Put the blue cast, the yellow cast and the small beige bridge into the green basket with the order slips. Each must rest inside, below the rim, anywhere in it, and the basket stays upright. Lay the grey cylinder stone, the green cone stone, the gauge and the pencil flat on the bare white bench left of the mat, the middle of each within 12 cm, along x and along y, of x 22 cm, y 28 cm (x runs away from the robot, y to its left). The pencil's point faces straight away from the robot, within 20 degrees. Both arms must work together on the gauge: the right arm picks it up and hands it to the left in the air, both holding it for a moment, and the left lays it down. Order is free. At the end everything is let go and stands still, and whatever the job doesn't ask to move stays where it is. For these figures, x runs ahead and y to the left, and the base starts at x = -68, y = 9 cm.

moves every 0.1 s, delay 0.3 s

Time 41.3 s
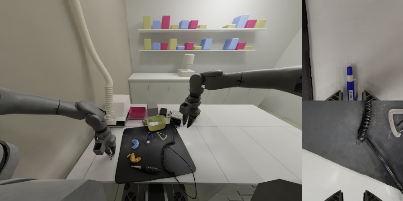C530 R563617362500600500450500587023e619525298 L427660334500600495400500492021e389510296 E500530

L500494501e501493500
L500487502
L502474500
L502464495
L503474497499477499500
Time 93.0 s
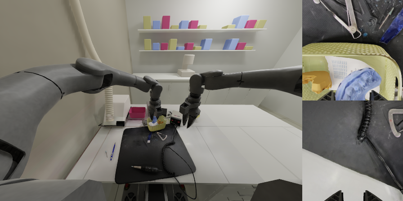C530 R563617362500600500450500587023e619525298 L506634394501599517405507468039e451508327 E500530

L497503501
L497502500
L498501500
hold
hold
hold
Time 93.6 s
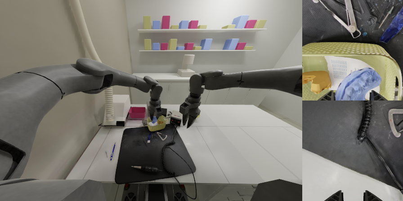C530 R563617362500600500450500587023e619525298 L505634395501598517405506469039e452510327 E500530

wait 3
L500513503
L500526507
L500535507
L502537506
L502537505500500500490
L502522501500500500514
L502508498500500500511
L502501500500500500510
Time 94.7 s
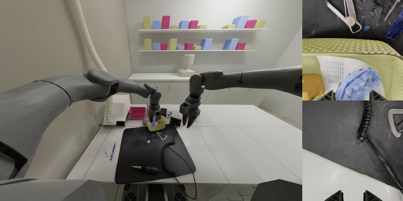C530 R563617362500600500450500587023e619525298 L504648399501598518405506468039e456517327 E500530

hold
hold
hold
hold
L501494498
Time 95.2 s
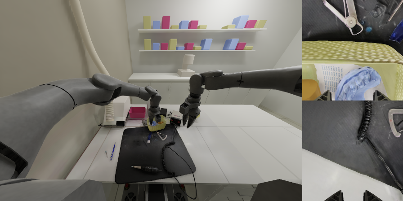C530 R563617362500600500450500587023e619525298 L505652399501598518405506468048e458520327 E500530

L501488497
L500477497
L501470496
L501459494
L501451492
L500461490499502500500
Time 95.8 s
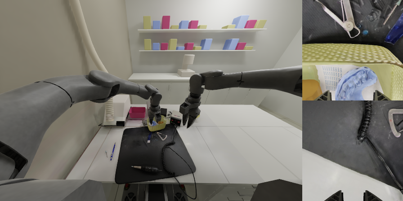C530 R563617362500600500450500587023e619525298 L504647397500598518405505469048e455516327 E500530

L499475489497505500500e497477495
L499480480495509501500e500478495
L499476477494511501500
L499475474493512501500
L497476475493512501500
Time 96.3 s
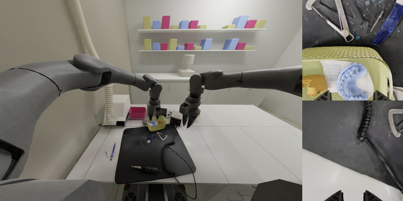C530 R563617362500600500450500587023e619525298 L503630390500599514403503476048e450504326 E500530

L500484484496507500500
L502493495e502491497
L503497498e504493498
L503496499
L503497499
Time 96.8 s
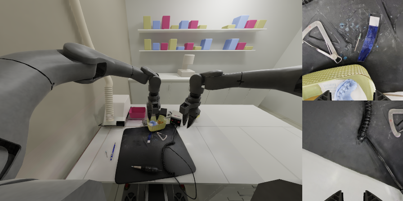C530 R563617362500600500450500587023e619525298 L502623382499600506400499490048e448498324 E500530

L502499498
L502499498
hold
hold
hold
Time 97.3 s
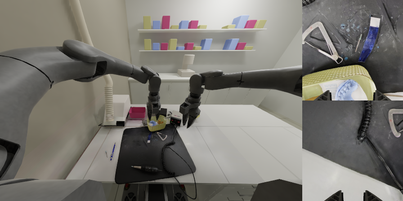C530 R563617362500600500450500587023e619525298 L502622381499600506400500490048e449497324 E500530

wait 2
L501515495499505500500e501510503
L500548482495516500500e503533509
L494576467491523502500e505553513
L492569462490519502500e504549510
L496537476494509501500e502526504
L499511493
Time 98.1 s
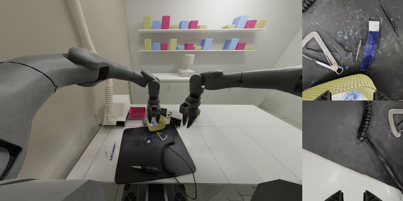C530 R563617362500600500450500587023e619525298 L502637376499600501400499509048e450503326 E500530

L500502502
L500501503
L500501503
L499501503
L499500502
hold
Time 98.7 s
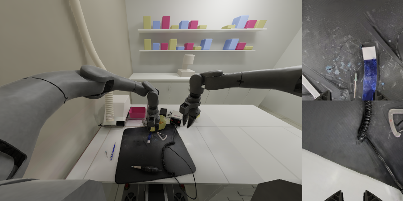C530 R563617362500600500450500587023e619525298 L501646369499600495401499517048e451513327 E500530

hold
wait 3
L499510496501502500480
L498517494501503500480
L498515493500501500492
L498513496500500500488
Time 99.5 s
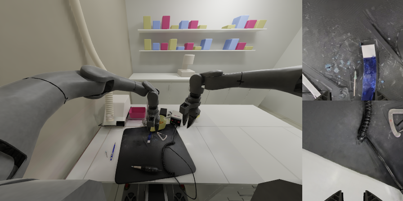C530 R563617362500600500450500587023e619525298 L501647370498600496402499518037e451514328 E500530

L498513498500501500486
L498513497500501500493
L498511497
L499510497
L499508498
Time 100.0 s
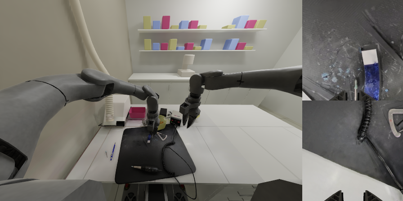C530 R563617362500600500450500587023e619525298 L500653368499600497402499521012e450517328 E500530

L499507499
L499507500
L499507500
L499505501
L499504501
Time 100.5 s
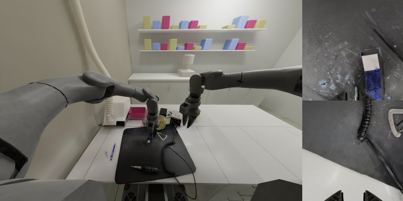C530 R563617362500600500450500587023e619525298 L500657367499600496402500522012e450518328 E500530

L499503501
L499502501
L499502501
L499502501
hold
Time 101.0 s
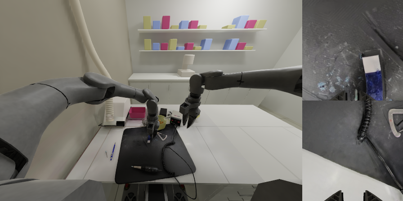C530 R563617362500600500450500587023e619525298 L500658367499600496402499521012e451519328 E500530

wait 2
L499501500
L498502500
L498504500
L498505500
L499504500
L500503499
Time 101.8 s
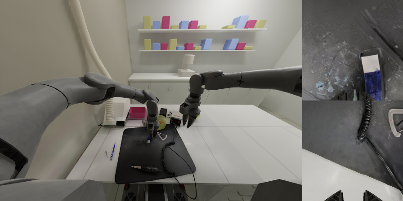C530 R563617362500600500450500587023e619525298 L500659367499600497402499521012e451520328 E500530

L500502499500501500488
L500501500500501500488
hold
hold
L499500498
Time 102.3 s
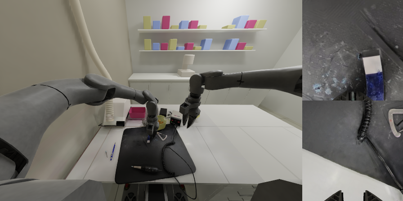C530 R563617362500600500450500587023e619525298 L499660367499600497402499521005e451521328 E500530

L499494498
L500488498
L500473500
L502461499
L502471501
L502487501
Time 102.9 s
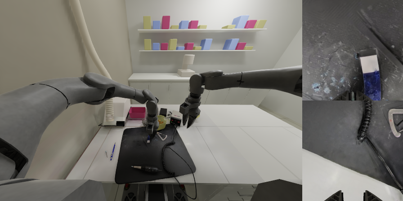C530 R563617362500600500450500587023e619525298 L499658367498600497402498522005e450519328 E500530

L502496499
L503496498
L503496498
L502498499
hold
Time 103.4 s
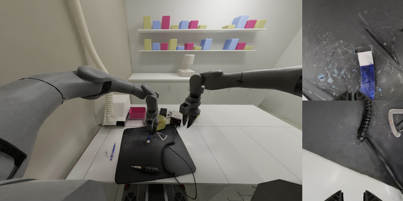C530 R563617362500600500450500587023e619525298 L499650367498600497402499522005e448514328 E500530

hold
L494499503500498500496e498499500
L475498511501493502496e489495499
L447498522503487504496e476490497
L422496530505480504496e462484494
L402492530506474504496e451479489
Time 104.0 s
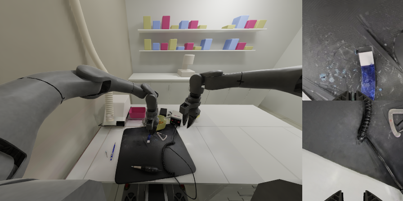C530 R563617362500600500450500587023e619525298 L496649368498600497402498519005e444512327 E500530

L390489523507470504496e442477482
L385489511507466503496e437478475
L387491494506464501496e435481467
L396495479504463499496e437486460
L413501465503463496496e440492455
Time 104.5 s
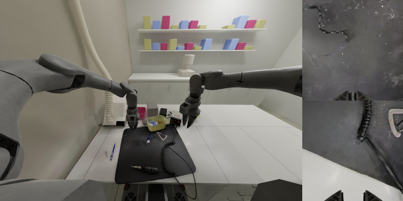C530 R563617362500600500450500587023e619525298 L447647377490599502404490474005e423505320 E500530

L433507455502464495496e446498452
L456511451501468493496e453504452
L475513452500472492496e462508455
L490513459500477493496e471510462
L499510471500483494496e480509471
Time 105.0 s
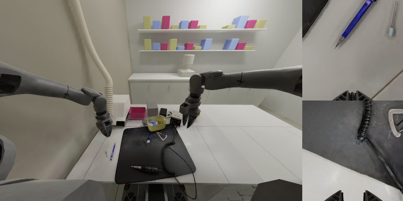C530 R563617362500600500450500587023e619525298 L410649359493600499432495427005e397501303 E500530

L502506483500490496496e489507483
L500503494501495499496e495503493
hold
L498501501
L498501500
